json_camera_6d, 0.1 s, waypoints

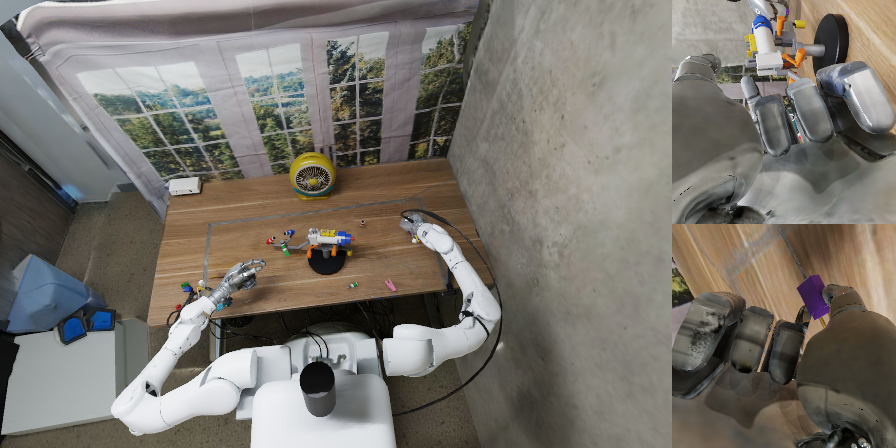R 340 37 1568, 42 30 86, 42 78 -47, 20, tips -35 -151 236, -34 -179 237, -11 -149 138, 8 -150 135, 27 -154 126. L -276 158 1310, 96 -22 -17, 11 -26 96, 26, tips -53 149 232, -51 183 232, -27 152 133, -6 155 129, 17 164 122. Camera 1406, -1 -55 -84
{"right": {"position": [0.340, 0.037, 1.568], "rotation": [0.806, -0.557, -0.200, 0.419, 0.776, -0.472], "gripper": 0.020, "thumb": [-0.035, -0.151, 0.236], "index": [-0.034, -0.179, 0.237], "middle": [-0.011, -0.149, 0.138], "ring": [0.008, -0.150, 0.135], "little": [0.027, -0.154, 0.126]}, "left": {"position": [-0.276, 0.158, 1.310], "rotation": [0.256, 0.940, 0.224, 0.112, -0.259, 0.959], "gripper": 0.026, "thumb": [-0.053, 0.149, 0.232], "index": [-0.051, 0.183, 0.232], "middle": [-0.027, 0.152, 0.133], "ring": [-0.006, 0.155, 0.129], "little": [0.017, 0.164, 0.122]}}

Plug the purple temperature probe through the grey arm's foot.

{"right": {"position": [0.301, 0.042, 1.516], "rotation": [0.877, -0.480, -0.019, 0.408, 0.765, -0.498], "gripper": 0.000, "thumb": [-0.035, -0.151, 0.236], "index": [-0.034, -0.179, 0.237], "middle": [-0.011, -0.149, 0.138], "ring": [0.008, -0.150, 0.135], "little": [0.027, -0.154, 0.126]}, "left": {"position": [-0.232, 0.141, 1.302], "rotation": [0.243, 0.898, 0.367, 0.222, -0.420, 0.880], "gripper": 0.028, "thumb": [-0.052, 0.150, 0.232], "index": [-0.051, 0.182, 0.232], "middle": [-0.027, 0.152, 0.133], "ring": [-0.006, 0.155, 0.129], "little": [0.017, 0.164, 0.122]}}
